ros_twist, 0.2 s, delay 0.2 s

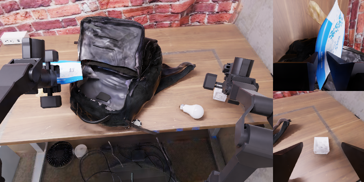R 410 -431 117, 70 -30 -64, -40 -91 -1, 86. L 413 222 214, 66 -2 -75, 75 -2 66, 17. Camera -120 -25 739, 65 -4 -76, -9 -100 -2

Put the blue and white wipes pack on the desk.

right_twist: {linear: {x: -0.004, y: 0.004, z: -0.009}, angular: {x: 0.00, y: 0.01, z: 0.01}}
right_gripper: {position: 0.086}
left_twist: {linear: {x: -0.075, y: 0.228, z: -0.034}, angular: {x: -0.01, y: -0.03, z: 0.26}}
left_gripper: {position: 0.010}
